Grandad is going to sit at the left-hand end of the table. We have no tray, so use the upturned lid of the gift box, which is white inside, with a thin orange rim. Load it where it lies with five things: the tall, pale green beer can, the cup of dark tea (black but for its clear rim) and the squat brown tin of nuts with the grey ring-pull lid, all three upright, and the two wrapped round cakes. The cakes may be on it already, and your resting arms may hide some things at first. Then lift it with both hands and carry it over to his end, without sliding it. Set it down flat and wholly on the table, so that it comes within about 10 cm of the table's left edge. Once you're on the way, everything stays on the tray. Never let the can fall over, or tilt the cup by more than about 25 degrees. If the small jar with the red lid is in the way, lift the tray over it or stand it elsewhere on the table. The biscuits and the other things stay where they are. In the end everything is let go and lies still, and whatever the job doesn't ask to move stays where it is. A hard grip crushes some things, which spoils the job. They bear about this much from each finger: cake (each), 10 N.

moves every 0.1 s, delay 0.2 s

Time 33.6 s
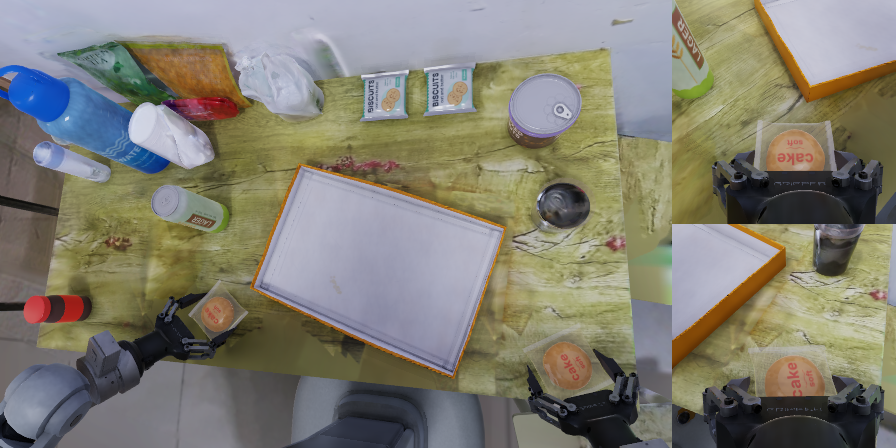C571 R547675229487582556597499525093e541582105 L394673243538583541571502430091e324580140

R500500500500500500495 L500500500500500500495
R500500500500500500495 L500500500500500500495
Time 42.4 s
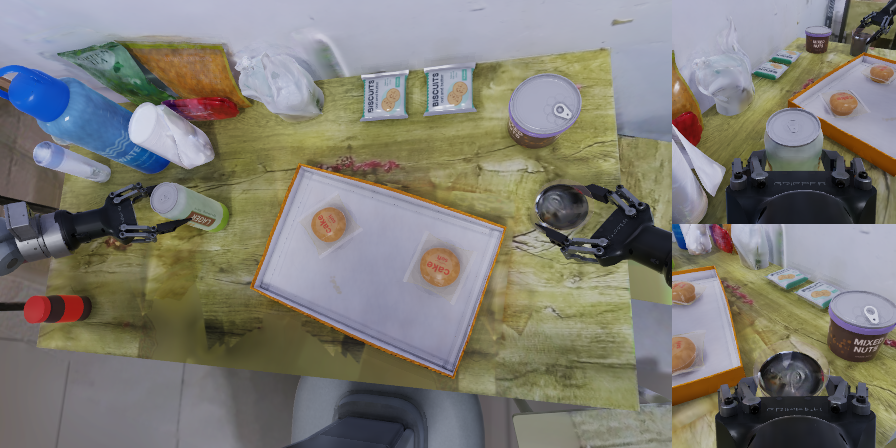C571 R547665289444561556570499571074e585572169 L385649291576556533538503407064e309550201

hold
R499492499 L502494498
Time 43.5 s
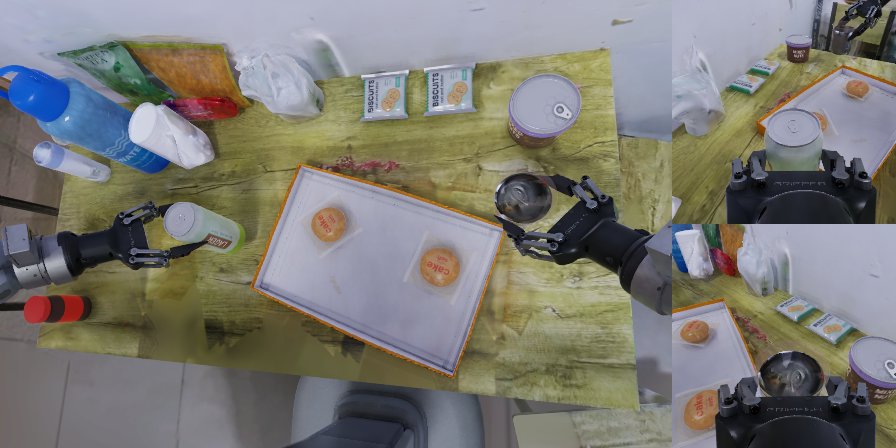C571 R526645287449563559576499565074e589558167 L406638276575559530535502407064e307546192

R434492492501502502490e488546497 L550492469501504498490
R436495494501503502490 L552498467500504498490
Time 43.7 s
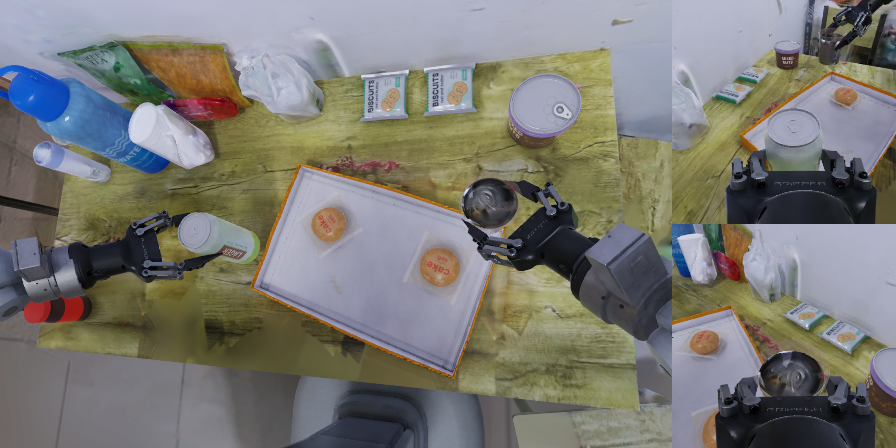C571 R514643286451563561577498564074e588563167 L415636271576558530535503406064e307546193

R439501496502502502490 L550506471500504498490
R441506498502502502490 L548511473500504498490e508524522
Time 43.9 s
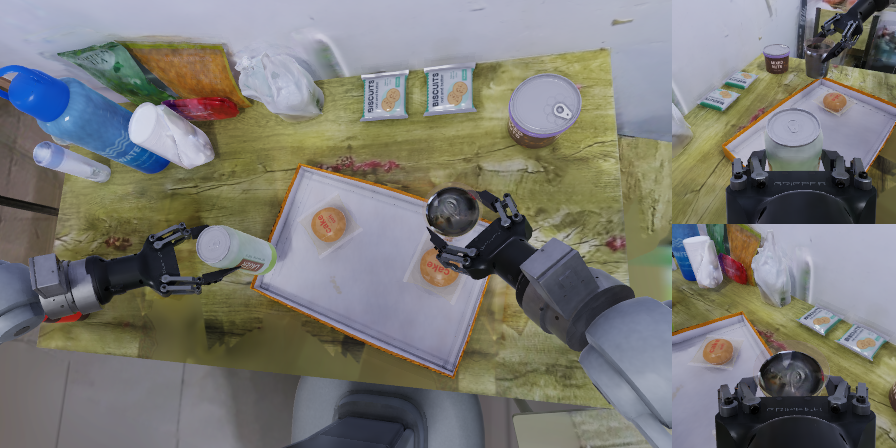C571 R503644283454564562579499561074e585573166 L424637265576558529533503406064e308547196

R455517502501502502490 L538516479e508526519
R465522507502501503490e480533513 L531515486
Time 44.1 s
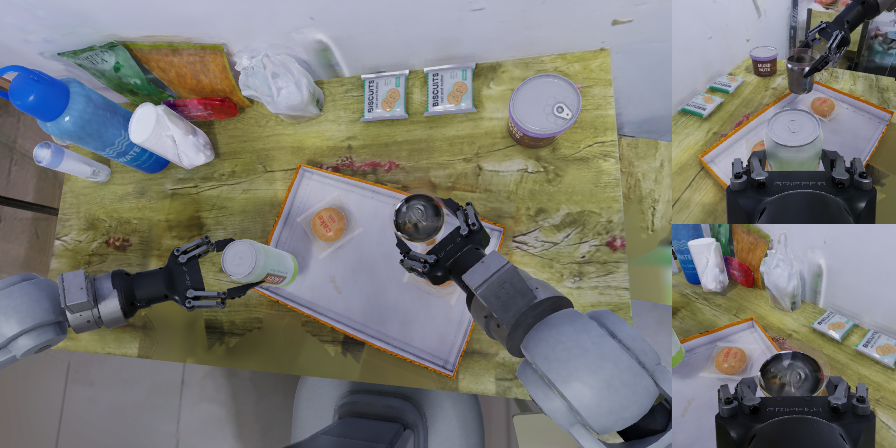C571 R492647282455563563580498559074e580584168 L433640260577558526530503405064e309551200

R482531511501502501490e485523513 L519512494
R489534511 L510510497
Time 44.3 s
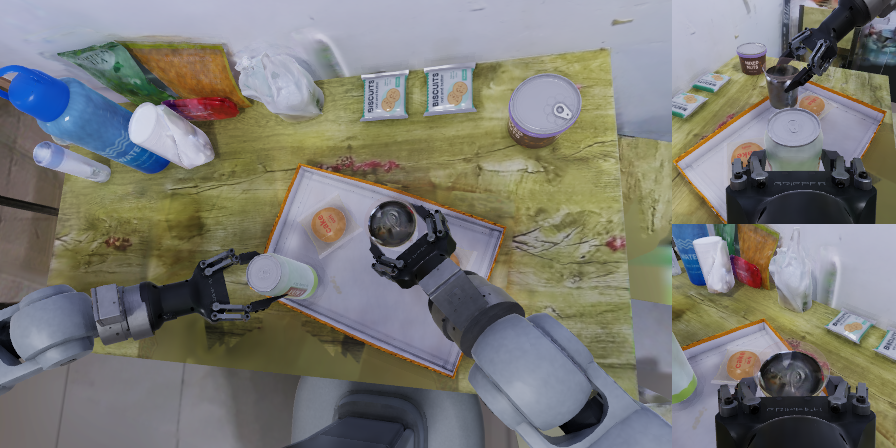C571 R485652283454562564581499559074e576591170 L439644257577558526530503405064e311556204

R495525510 L504507502
R498517506501501501490 L504504501
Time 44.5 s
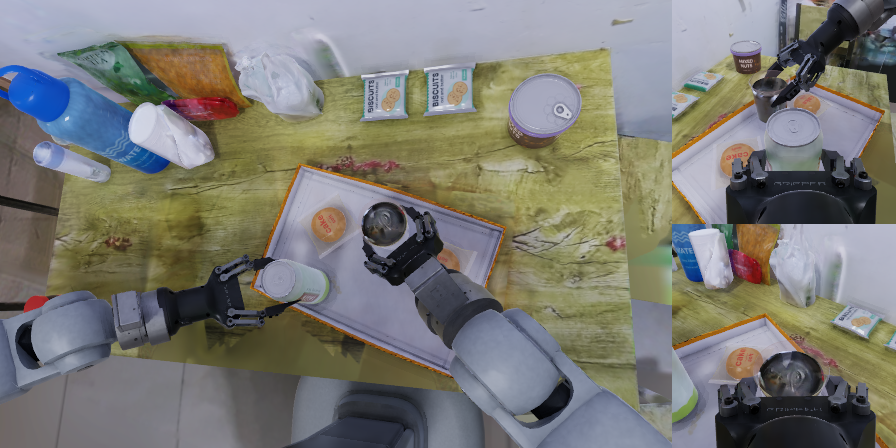C571 R482659284455562564581499558074e573595171 L441647256578558526530502405064e312558206

R499509505 L503501501
R499508503
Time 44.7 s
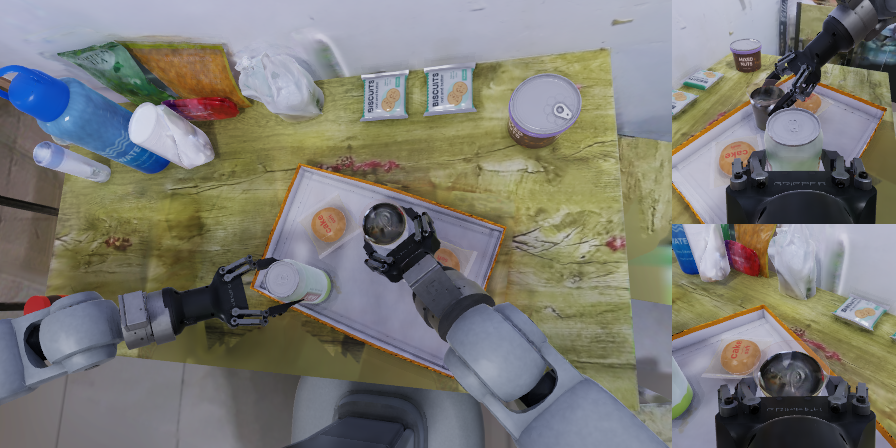C571 R482663285455562565582499558074e572597172 L442648256578557526530502405064e312559207

R499502503e502498506
R499500502e503497506
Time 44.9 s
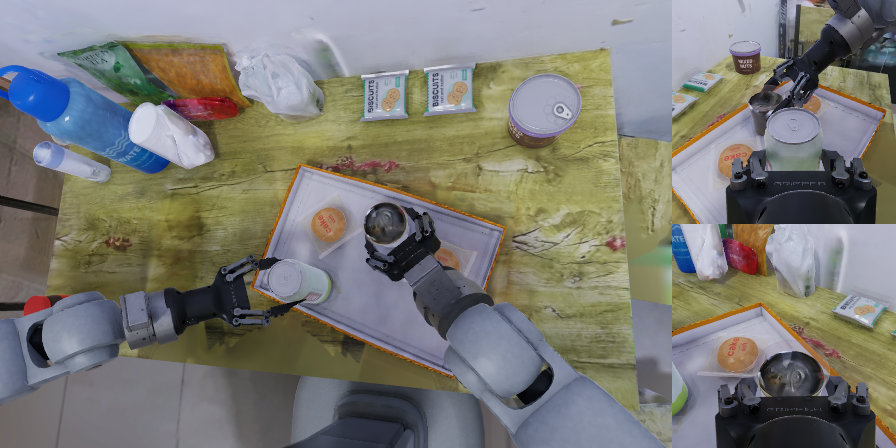C571 R482665286455561565582499558074e571598172 L442648256578557526530503404064e313559207

hold
hold
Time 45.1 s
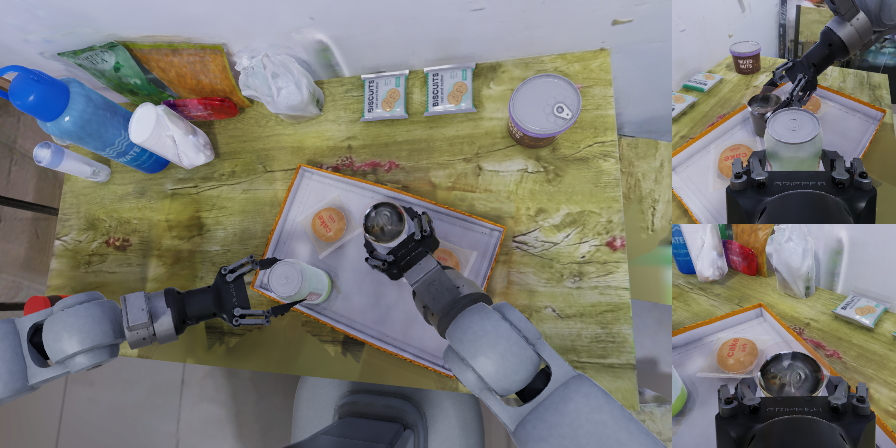C571 R482665286455561565582499558074e572597173 L442648256578556526529502404064e313559207

hold
R501500501500500500520 L499501501500500501523
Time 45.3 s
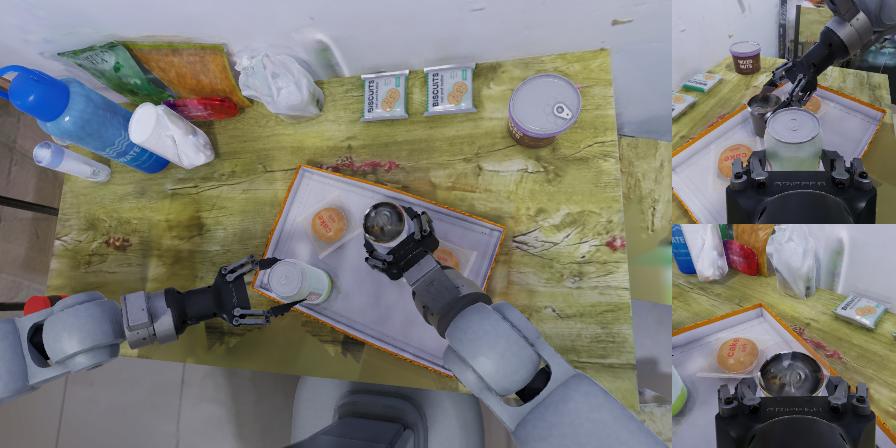C571 R481665286455561565582499558074e572597173 L442648256578556526529502404064e313559207

R501500501500500500520 L499501501500500501523
R501499501500500500518 L500500501500500500520
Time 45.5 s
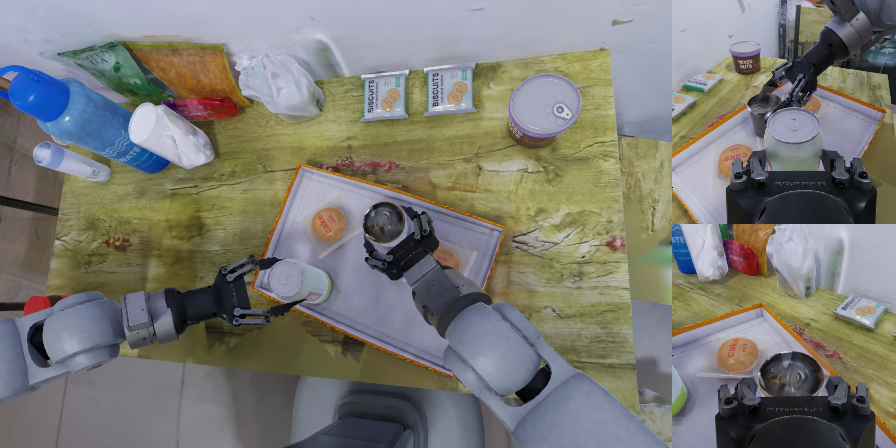C571 R482665286455561565582499558075e572597173 L442648256578557526529502404065e313559207

R500498501500500500507 L501497500501501499506
R503494495 L494493498
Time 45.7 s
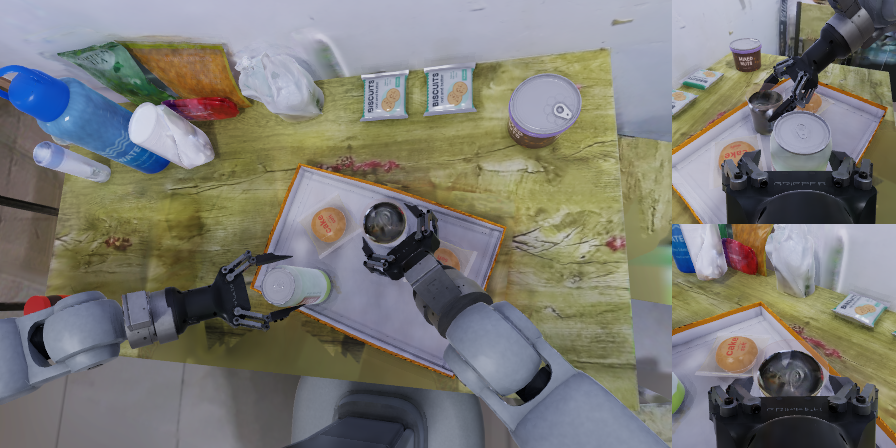C571 R482665286455561565582499558092e572597173 L442649256578557526530503405085e313559207

R507489490e513483498 L487490496
R514481481e521469491 L474481492
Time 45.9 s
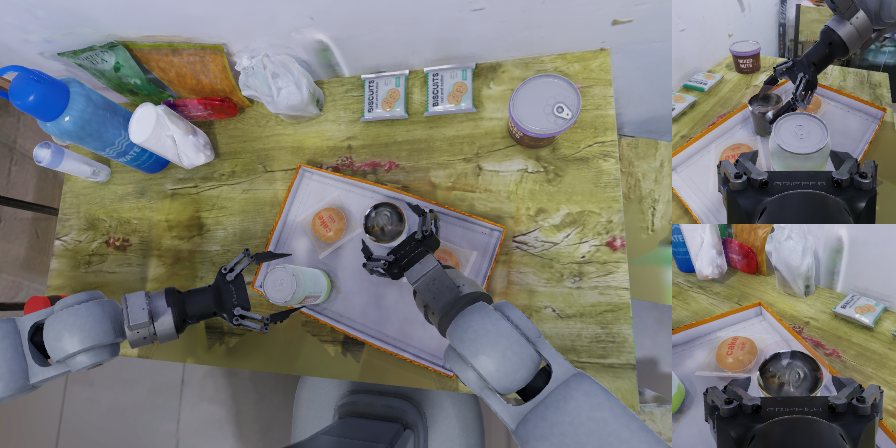C571 R482664285455561565582499558093e573596173 L441648256578557525529503404085e312558206

R519474474 L465473488
R526476481 L452477488500497500500
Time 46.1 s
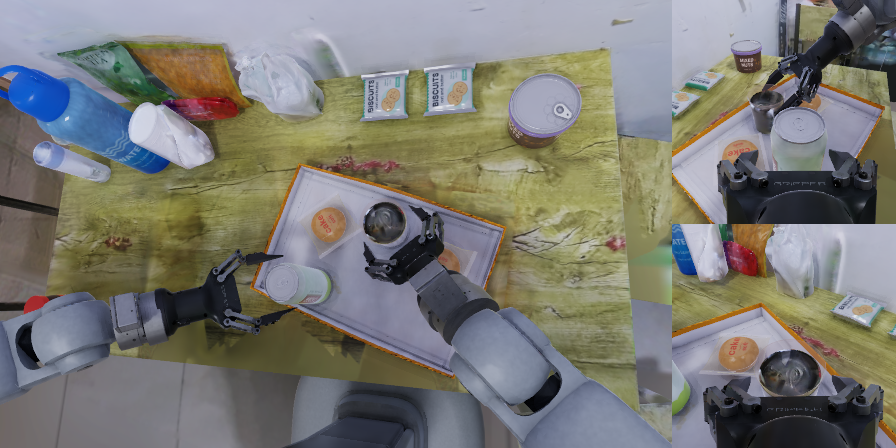C571 R485661282455561565582500557093e577590171 L436645254578557525529503404085e310554200

R531482490501499500500 L445484488500494500500
R545489506502497500500 L438493487500491501500
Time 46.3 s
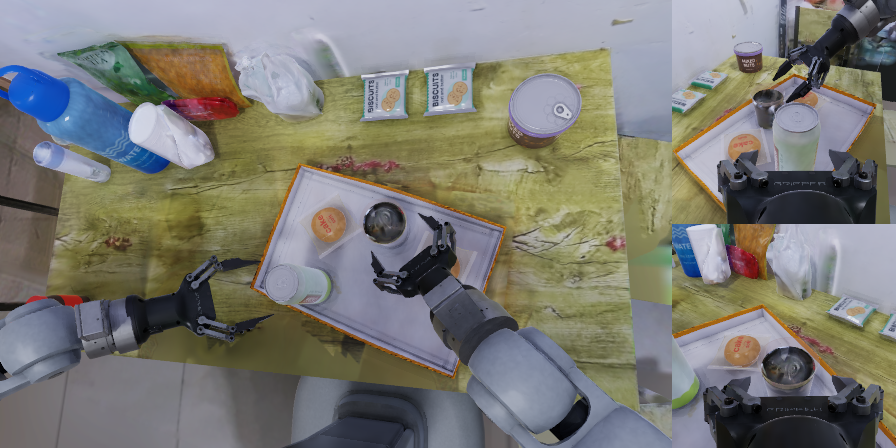C571 R490656278454561565582500558093e581582169 L426640252578557527531503405085e307546190

R556494515502495501500 L437498485499490502500
R567499525503496500500 L436501485499488502500
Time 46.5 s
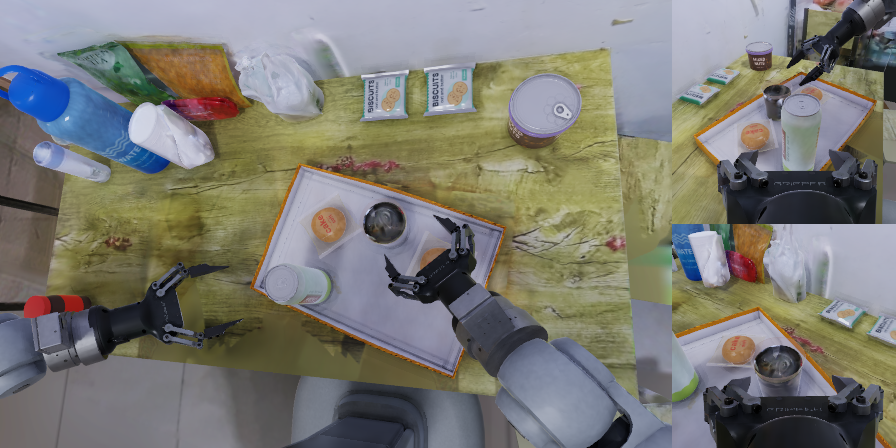C571 R496653278451559564580501560093e585573168 L413638250576557532537503407085e306538179

R568501528503496500500 L436501487499486501500e509456472
R566503529503495501500e499504501 L433504487498485502500e511456481
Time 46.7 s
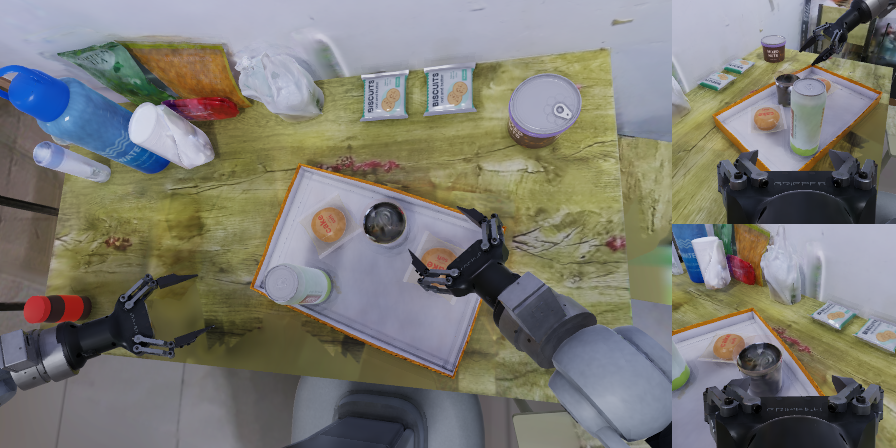C571 R508652283448557563577500564093e587567168 L401638247572558538544504410085e307530170

R567504531504495502500e495518504 L433504488499485503500
R565508533503496503506 L432504489499484502500
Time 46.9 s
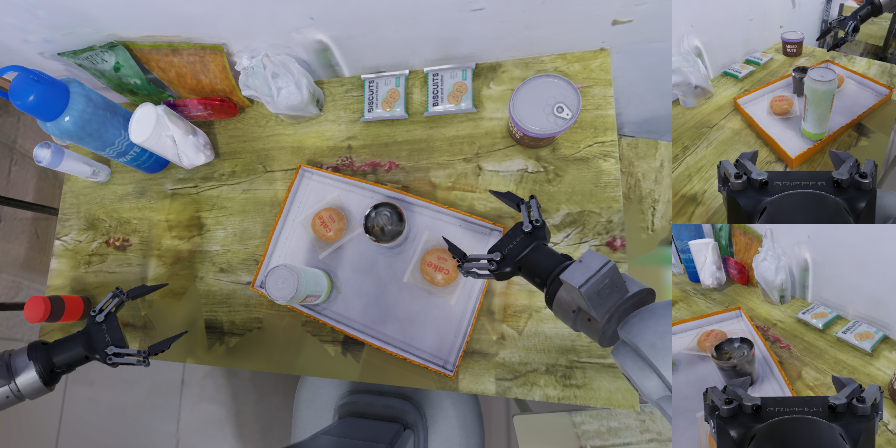C571 R520652288444555561574500568093e587567168 L388638244567559545554503416085e310522165

R565511535503496502506 L432505487498483502500
R562511539504496502506 L431505488498483502500
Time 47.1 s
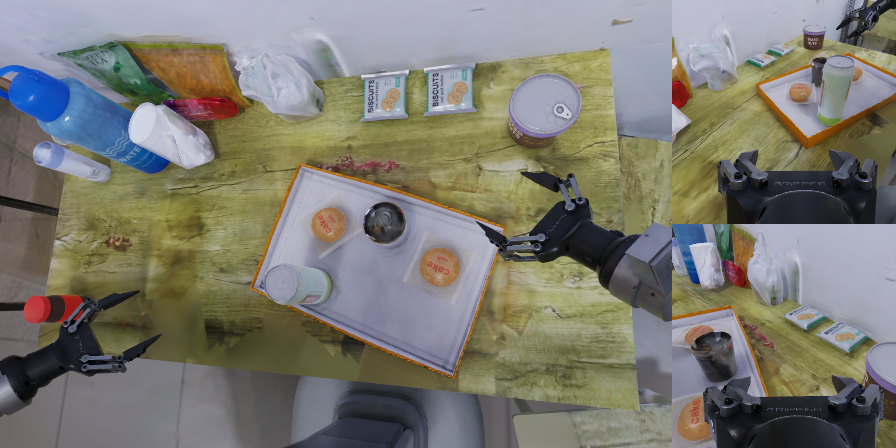C571 R532654294439553559570501571095e586572170 L375639242561559552563503423085e312516161

R560514541503497502500 L432505488498483502500e508483494
R549517542502498502500 L432505487498484502505e506487496
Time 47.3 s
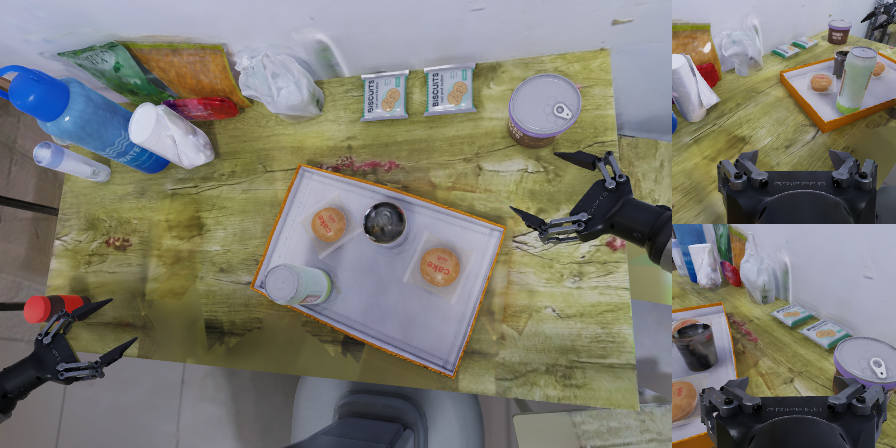C571 R543656301435550557566500575099e583579176 L361639239554561559572503431085e314512159

R540517543501499502500 L432505487498484502505
R520515534 L431506488498485502500
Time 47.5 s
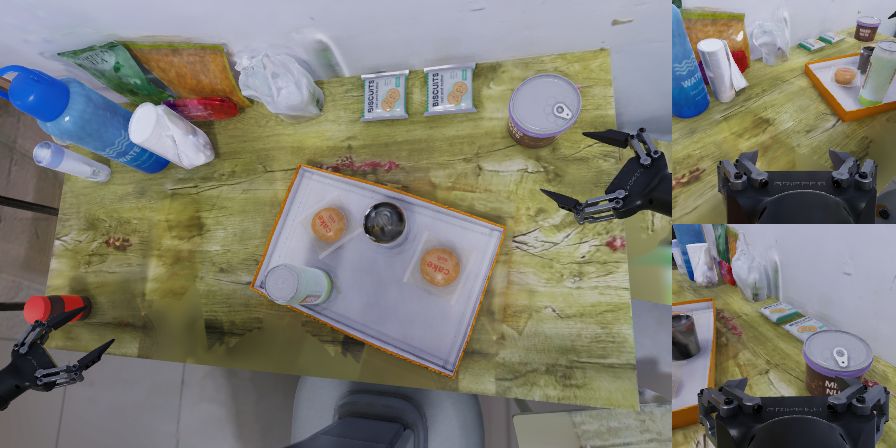C571 R552659309433548556564500577100e578586187 L348640237546562564580503440086e315509158

R506511526 L431507488498486502500
R499507511 L430508489499487502500e499509488
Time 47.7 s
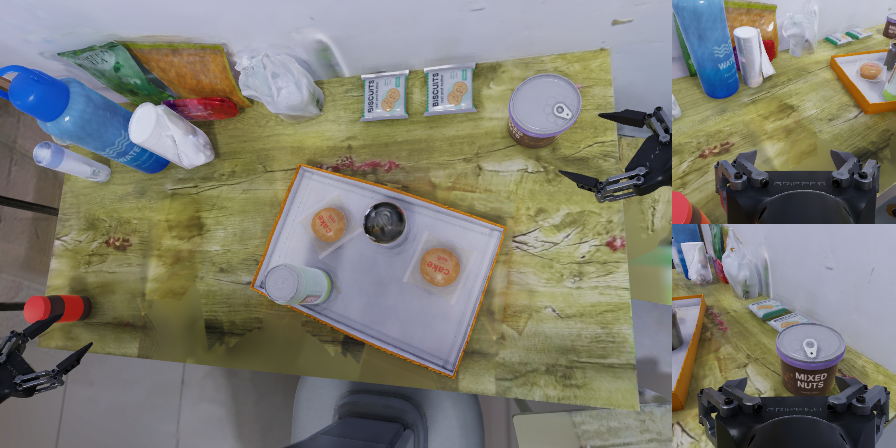C571 R557662317432547556564500577100e573590196 L335641234538563568586502450090e316508157

R499503503 L431508491499489502500e498514486
L436510495499490502500
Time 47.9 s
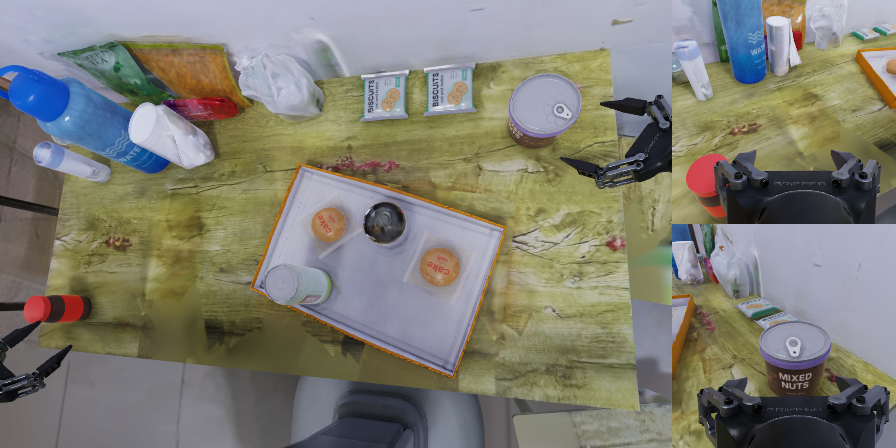C571 R556664319432547556564500577100e571591200 L322643232531564570591502458090e316509155

L441513498499492501500
L464514504500497500500
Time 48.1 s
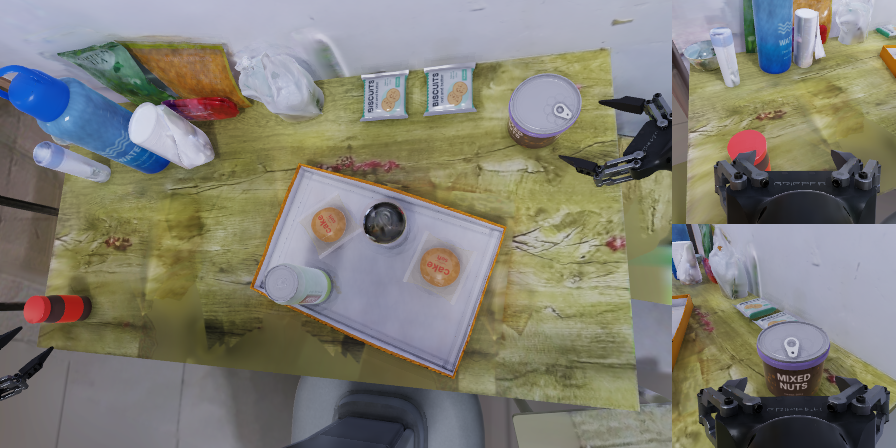C571 R557664319432547556564500577100e571591201 L309644231524565572594503466090e315513154

L478513508e495520496
L493507507e498513491
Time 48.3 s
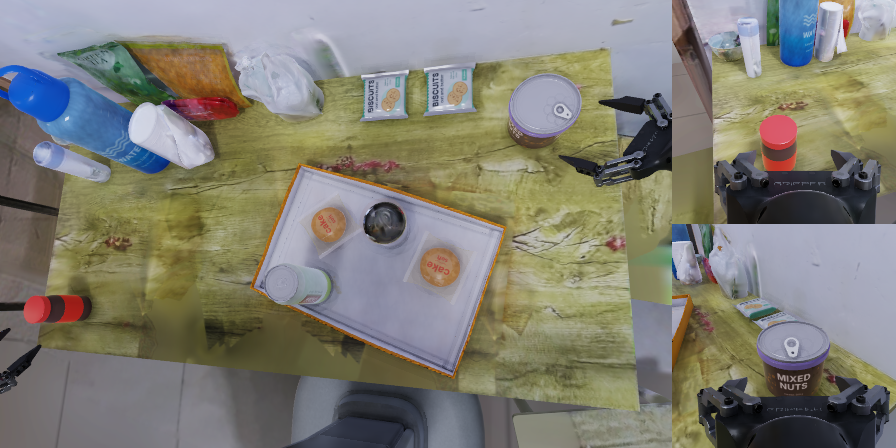C571 R557664319432547556564500577100e571591201 L300648231522565573595503468090e313516155

L497501503
hold
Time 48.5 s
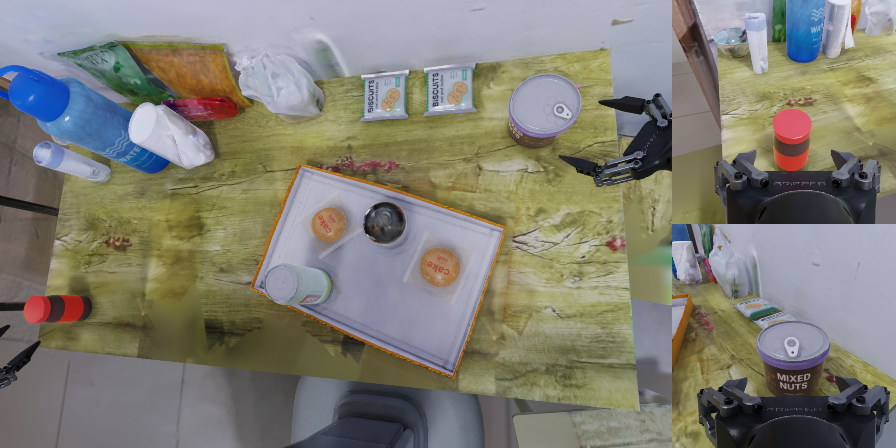C571 R557664319432547556564500577100e571591201 L298649232522565573595503468090e312519155

hold
hold
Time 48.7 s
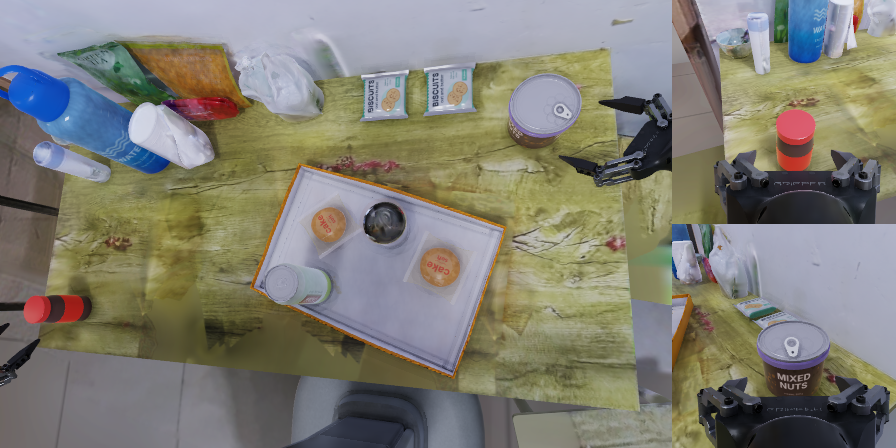C571 R557664319432547556564500577100e571591201 L298649232522565573595503468090e312520154

hold
R495504506 L504504505
R490507512501500500500 L507509511
R481509520 L511517520
R477512523 L513521524500499500500e493519509
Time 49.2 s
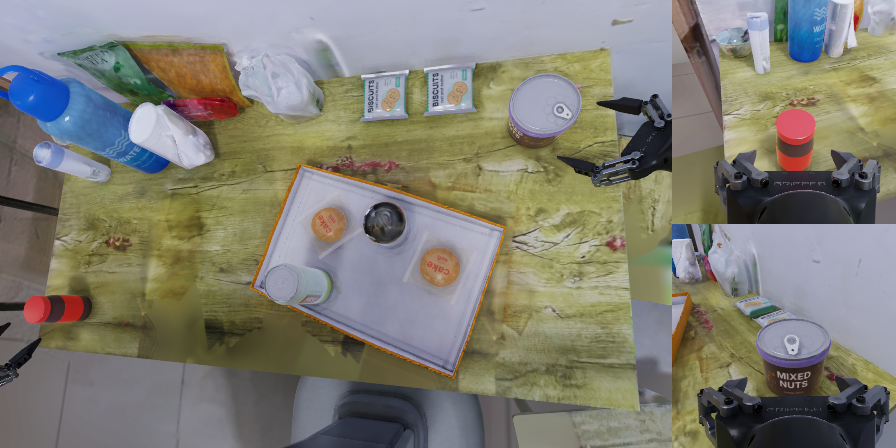C571 R554666321432547556564500577100e569592203 L299651234522565573595504468090e312521156

R477510521 L510519521e495518506
R481508517 L507513516
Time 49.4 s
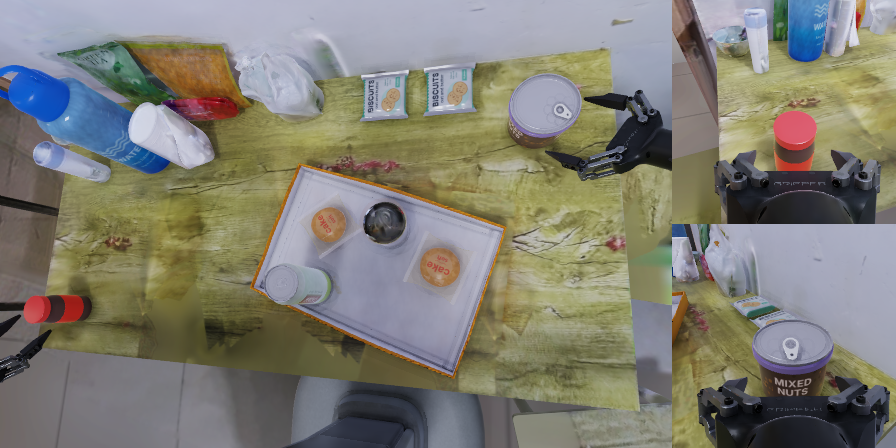C571 R550668325432547556564500577100e566594206 L301656239521565573595504469090e310524158

R488505513 L504510512
R491503510 L502508509
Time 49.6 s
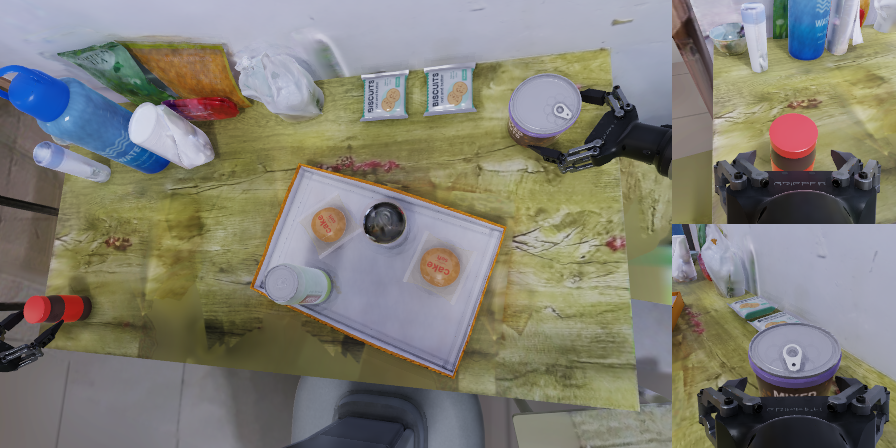C571 R546670328432547556564500577100e564595209 L303658243522565573595503469090e309527159

R497501506501500500460 L501505505499500500460
R499500503501500500460 L500502502500500500460
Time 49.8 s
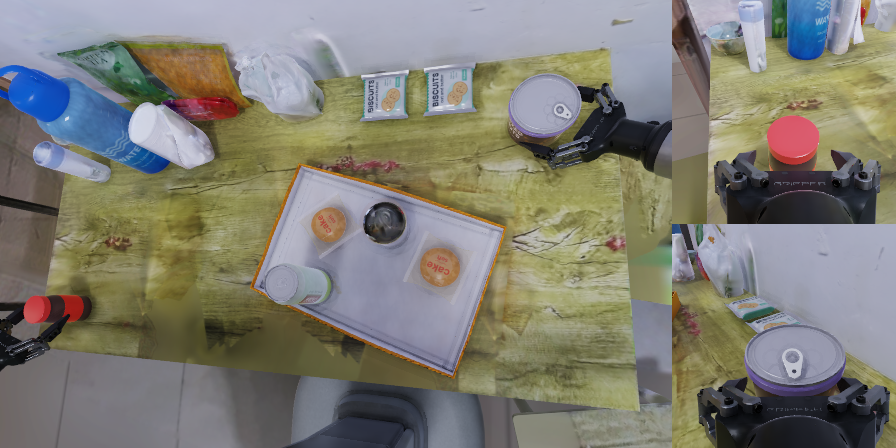C571 R544671330432547556564500577100e562595211 L304660245522565573595503469090e309529161

R500500501500500500460 L499499501500500500460e501504494
R500499501500500500460 L500500501500500500460e501503493
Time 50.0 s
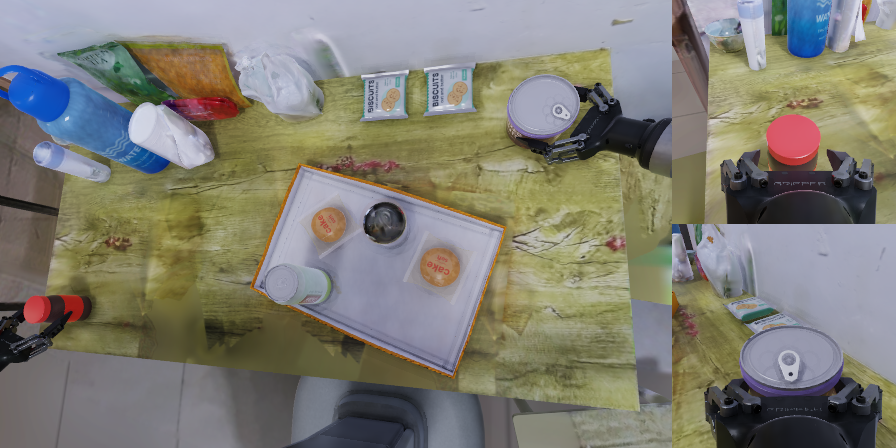C571 R543671331432546557564499577092e562595212 L304661245522565573595503469061e309529161

R501500501500500500460 L500500500500500500460
L500500499500500500460
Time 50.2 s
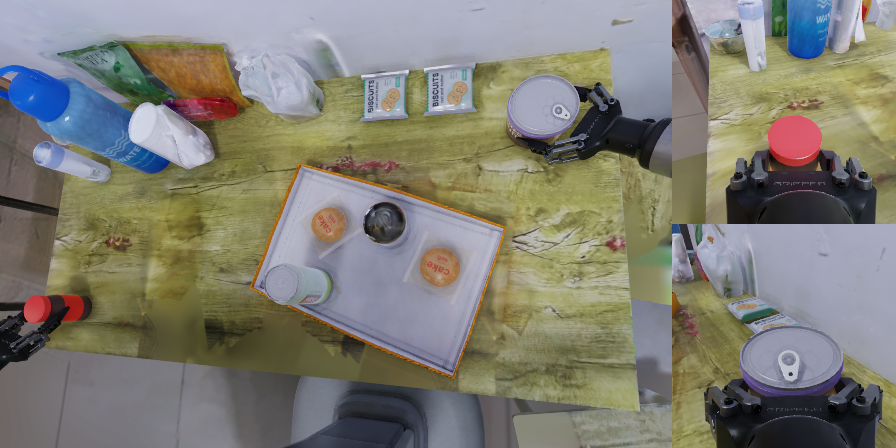C571 R543671331432546557564500577092e561595212 L304661245522565573595503469057e309530160

L500500500500500500460
hold
